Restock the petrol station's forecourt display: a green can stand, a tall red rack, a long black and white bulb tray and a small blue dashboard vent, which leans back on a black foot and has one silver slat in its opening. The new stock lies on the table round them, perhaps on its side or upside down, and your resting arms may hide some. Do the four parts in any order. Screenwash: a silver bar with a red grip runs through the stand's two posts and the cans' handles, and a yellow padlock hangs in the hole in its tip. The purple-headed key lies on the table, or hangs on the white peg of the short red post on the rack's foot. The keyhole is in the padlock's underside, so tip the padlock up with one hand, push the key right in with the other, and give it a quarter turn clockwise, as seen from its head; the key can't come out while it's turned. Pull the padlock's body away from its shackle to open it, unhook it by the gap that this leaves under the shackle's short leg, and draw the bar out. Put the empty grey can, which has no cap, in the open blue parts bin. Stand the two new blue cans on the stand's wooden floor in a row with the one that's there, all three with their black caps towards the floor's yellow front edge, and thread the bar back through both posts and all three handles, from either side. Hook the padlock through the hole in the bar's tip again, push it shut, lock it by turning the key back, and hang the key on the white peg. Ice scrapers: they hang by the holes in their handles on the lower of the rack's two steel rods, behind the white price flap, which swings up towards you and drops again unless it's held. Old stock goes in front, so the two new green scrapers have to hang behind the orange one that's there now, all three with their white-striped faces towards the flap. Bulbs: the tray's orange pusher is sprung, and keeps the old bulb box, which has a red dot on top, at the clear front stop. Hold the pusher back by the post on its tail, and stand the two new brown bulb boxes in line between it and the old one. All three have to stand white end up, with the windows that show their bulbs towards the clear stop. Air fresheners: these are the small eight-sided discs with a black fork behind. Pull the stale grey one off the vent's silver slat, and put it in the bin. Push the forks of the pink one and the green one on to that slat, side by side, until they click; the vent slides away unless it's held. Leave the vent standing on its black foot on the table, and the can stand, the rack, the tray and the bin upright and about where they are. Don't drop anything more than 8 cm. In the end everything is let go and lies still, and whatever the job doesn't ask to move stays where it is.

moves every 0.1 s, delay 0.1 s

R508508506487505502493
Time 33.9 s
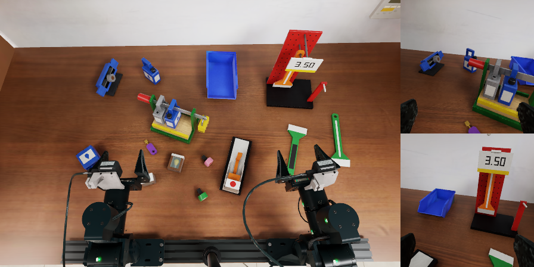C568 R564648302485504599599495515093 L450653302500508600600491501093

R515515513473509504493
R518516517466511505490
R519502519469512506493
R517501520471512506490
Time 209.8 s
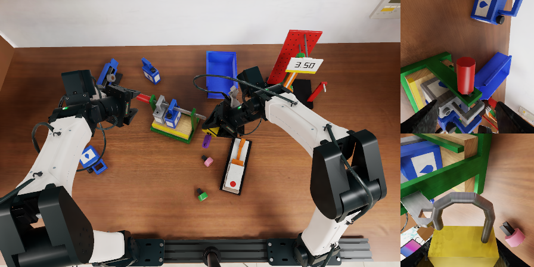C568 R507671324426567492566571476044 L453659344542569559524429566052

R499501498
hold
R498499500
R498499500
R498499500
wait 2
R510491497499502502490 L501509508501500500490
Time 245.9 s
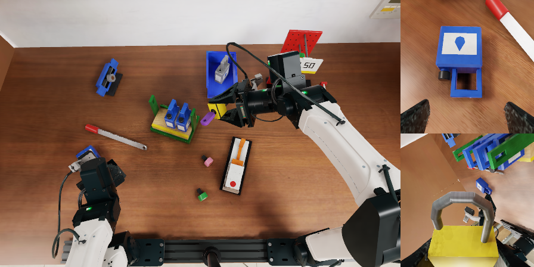C568 R510638325410543509532579447044 L423684296456571555577500563069

L493518508501500500489
L493523507498501500494
L496526503495501499500
L497520504497502499500
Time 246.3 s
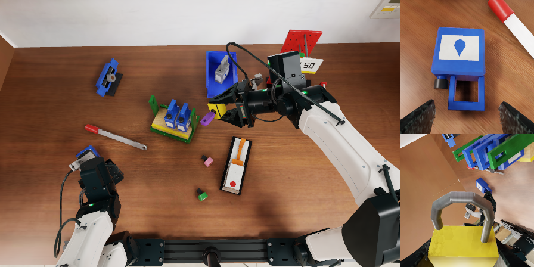C568 R510638325410543509532579447044 L420689298455570556577499564059

L496517505
L498513502
L501508500
L501502501
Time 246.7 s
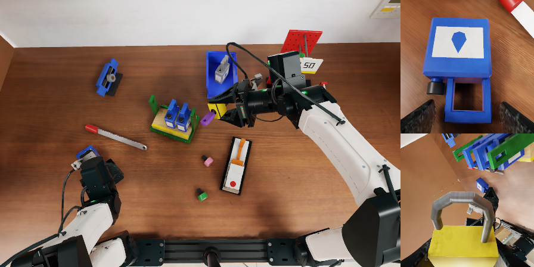C568 R510638325410543509532579447044 L419694299456571555577499564059

hold
hold
L500500501501500500465
L500500501501500500465
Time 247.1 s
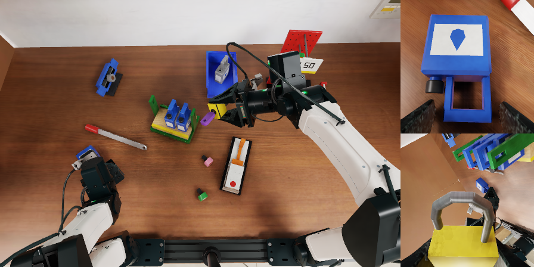C568 R510638325410543509532579447044 L419694300456571555578499563050

L500501500500500500483
L500501500500500500487
L500501500500500500487
L500501500500499500487
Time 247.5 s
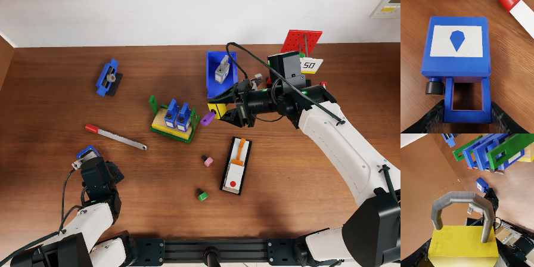C568 R510638325410543509532579447044 L419694300456571555578499563038

L503477504501499499490
L506453508503499497490
L518441508500493487490
L528436514500488478490
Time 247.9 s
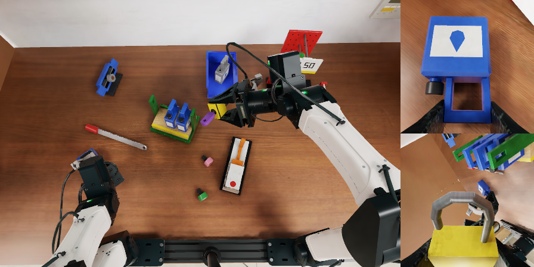C568 R510638325410543509532579447044 L422691296460578548578502563038

L535441517499482472490
L539452514498477468490
L543463511495476465490
L546468508493475463490
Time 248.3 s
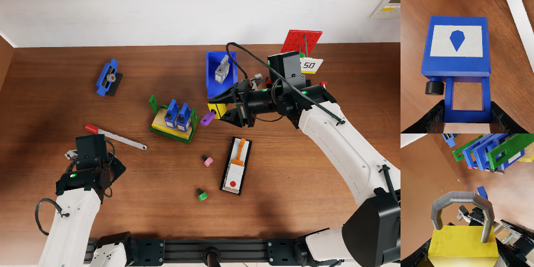C568 R510638325410543509532579447044 L433677294479594528567493574038

L548470508493475463490
L549472508492475462490
L549474506490476461490
L550476506489476461490
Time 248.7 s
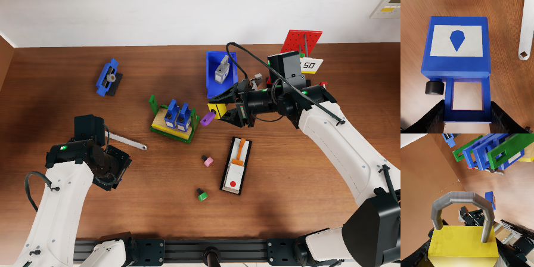C568 R510638325410543509532579447044 L447671292510599510542487590038

L552481502487476460490
L554485497485476459490
L555488498485478459490
L557492499485479458490
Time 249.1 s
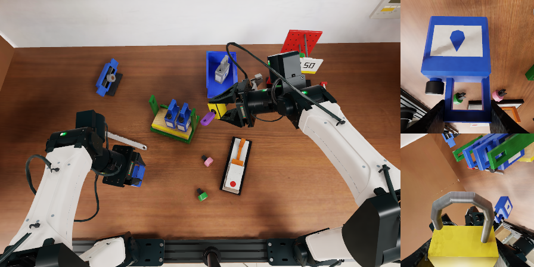C568 R510638325410543509532579447044 L461669291545589501517491598038

L543504498488484468490
L529511500492489478490
L516510500496494487490
L509508500498497492490
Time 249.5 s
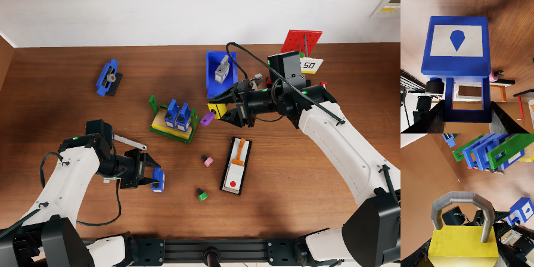C568 R510638325410543509532579447044 L471673290567574500501499600038

L507502501499499494490
L505499501499499496490
L504499499499499497490
L503499499
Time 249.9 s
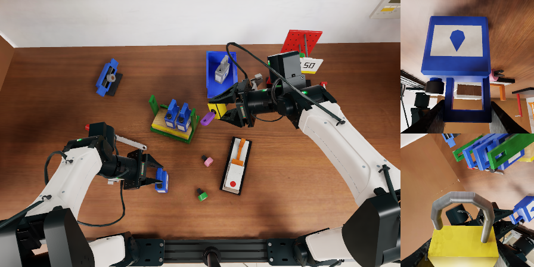C568 R510638325410543509532579447044 L473675291570571501500499600038

L503499499
L503499499
L502499499
L502499499
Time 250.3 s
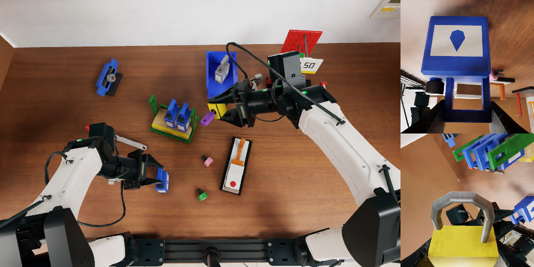C568 R510638325410543509532579447044 L473675290571570501499499600038

hold
hold
hold
hold
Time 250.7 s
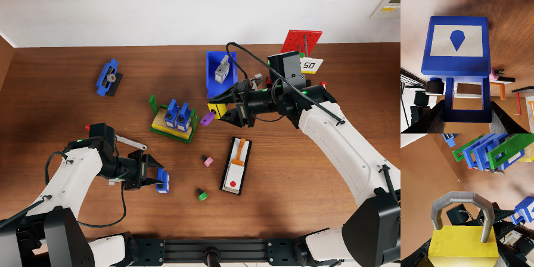C568 R510638325410543509532579447044 L473675290571570501499500600038

L501499500500500500537
L501499500500500500537
L500500500500500500522
hold
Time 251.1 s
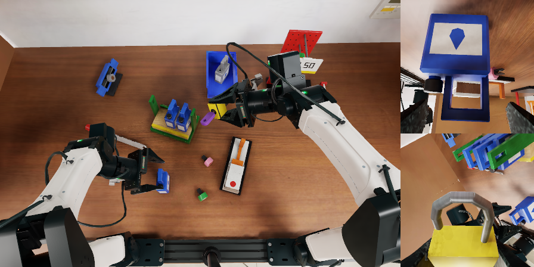C568 R510638325410543509532579447044 L473674290572569501498500600073

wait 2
L490483502503501502500
L480466504505502504500
L479458508513510509500
L482460511521520514500
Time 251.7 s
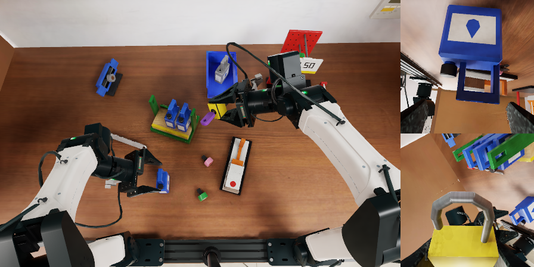C568 R510638325410543509532579447044 L472669289572569498498504600073

L488475505523529519492
L492486504524533522492
L494492503525536524491
L494493504525536525494
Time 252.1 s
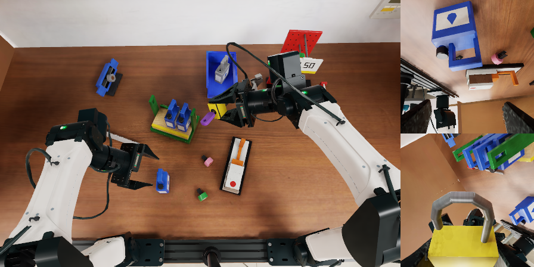C568 R510638325410543509532579447044 L470661290561579496525486596065

L493492506526535525492
L492491508526535525494
L492490508526535526492
L493489509527534526494
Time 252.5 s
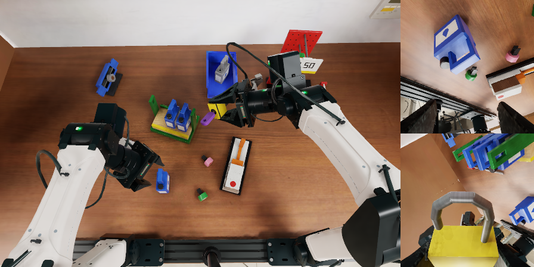C568 R510638325410543509532579447044 L472660288541591495561476575055

L491493506525534526492
L490497503523534526494
L489498503522534527494
L489498503522533527500
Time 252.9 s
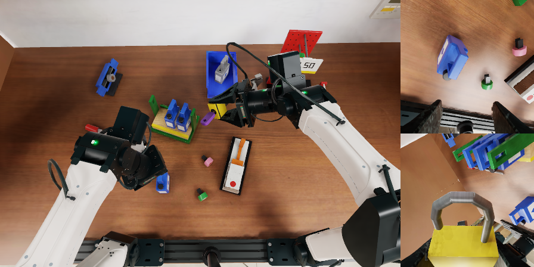C568 R510638325410543509532579447044 L473659287522597507588477542045

L489502507522532526500
L490506509522531525500
L490514508513519519500
L489518507506508512500
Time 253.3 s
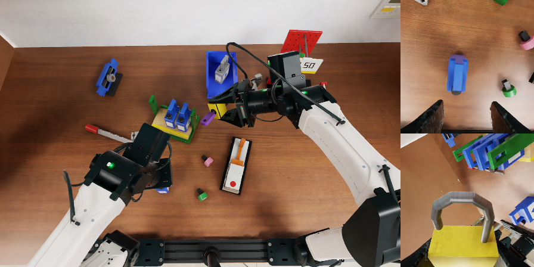C568 R510638325410543509532579447044 L474661287508597522599491506043

L490512507502502508500
L492506505501501506500
L494500505502501505500
L494499505503501504500
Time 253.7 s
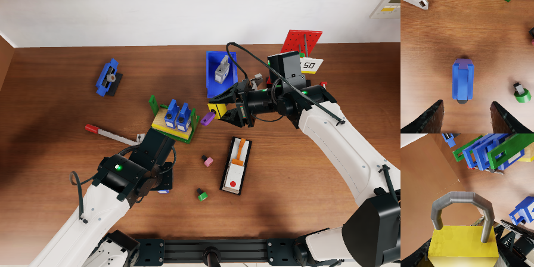C568 R510638325410543509532579447044 L473665288504597523600496502043

L494499505503501504500
L494499505503501504500
L495499504502501504500
L497500503502500503500
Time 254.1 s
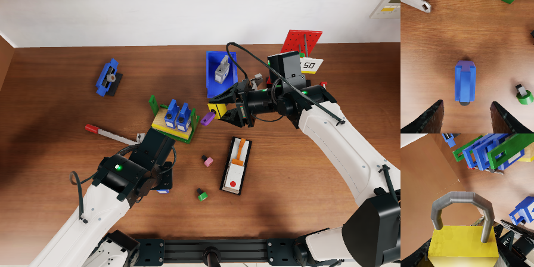C568 R510638325410543509532579447044 L472665288502597524600498501043

L498500502
hold
hold
hold
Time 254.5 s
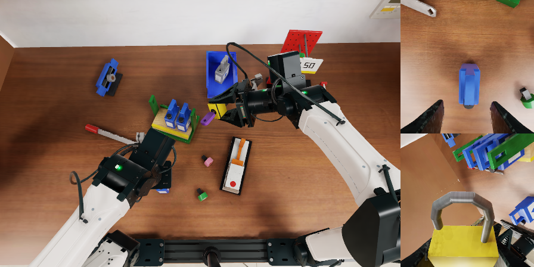C568 R510638325410543509532579447044 L471664289500597526600500502043

hold
L502510501499501499500
L503520502
L502524501
L501522500
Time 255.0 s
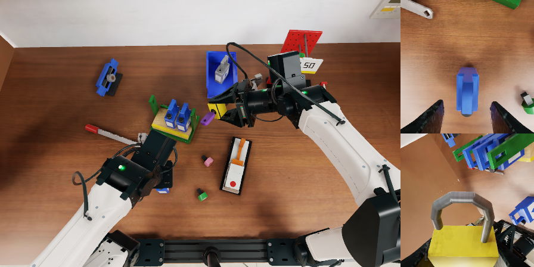C568 R510638325410543509532579447044 L472668290500596527600500501043

L501518500
L501517500
L500511500
L500506499
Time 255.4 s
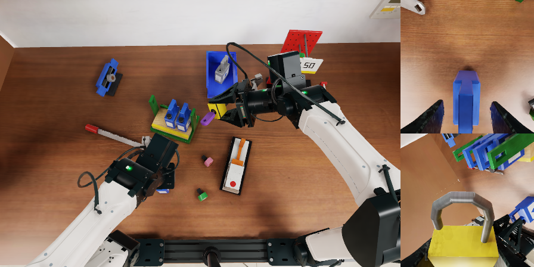C568 R510638325410543509532579447044 L472675291500596526600500500043

hold
hold
hold
hold
L501501500500501499460
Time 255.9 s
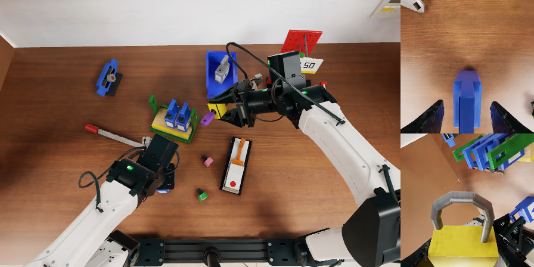C568 R510638325410543509532579447044 L472675291500597526600500500043

L501501500499501499460
L501500499499501499482
L501500499499500499489
L501500499500500500489
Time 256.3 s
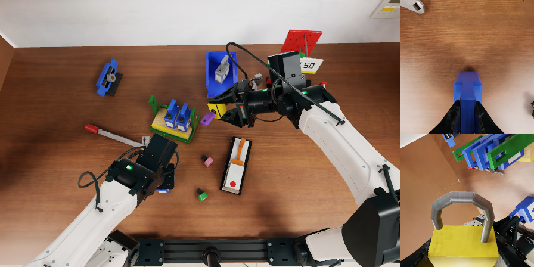C568 R510638325410543509532579447044 L472676291500597526600500500012

L500500499500500500489
L501478501501500499490
L502457503503500498490
L501447519504504497490
L501445540508508496490
L494460556507514498490
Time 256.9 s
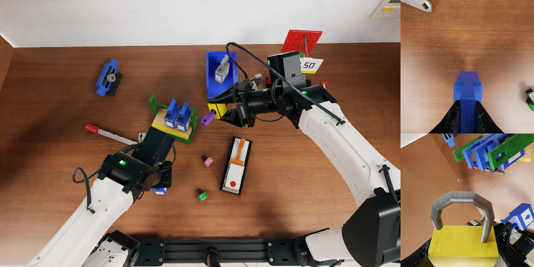C568 R510638325410543509532579447044 L471667292501597523600499500012

L489474565506520500490
L486479569505524500490
L487478569506527500490
L492480563506525500490
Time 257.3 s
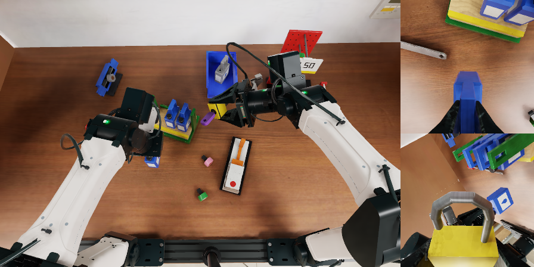C568 R510638325410543509532579447044 L465661311504597524599499487012

L497484558505523500490
L503494541504516500490
L505502525502510500490
L505500513502505500490
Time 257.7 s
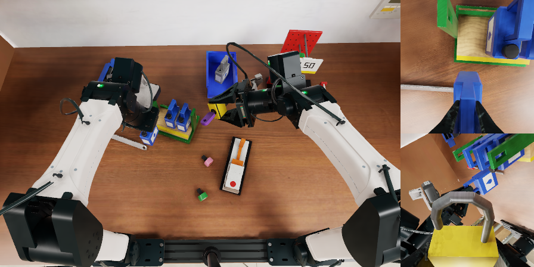C568 R510638325410543509532579447044 L462661327508597523595500469012

L504493512504503499490
L504488511505502499490
L504488510505501499490
L504488510505501499490
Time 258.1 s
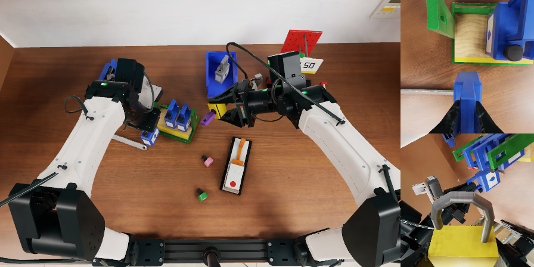C568 R510638325410543509532579447044 L463664327508597521594500466012

L504488510505501499490
L504489509504501499490
L503492506
L502496502
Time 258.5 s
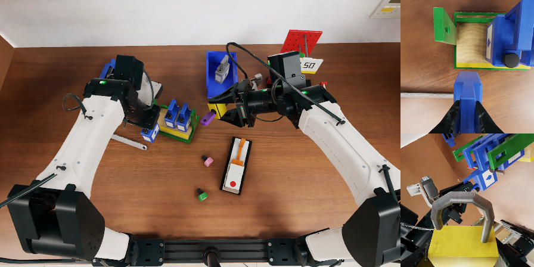C568 R510638325410543509532578447044 L463661329509597524594500466012

hold
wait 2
L504501507499500501490
L508502515498499501490
L509505521497499502490
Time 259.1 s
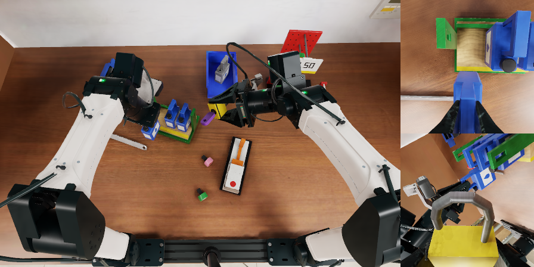C568 R510638325410543509532578447044 L464660332509596526594500465012

L508508522496498503490
L507508523496498503490
L507506524497498503490
L503514514497497503490
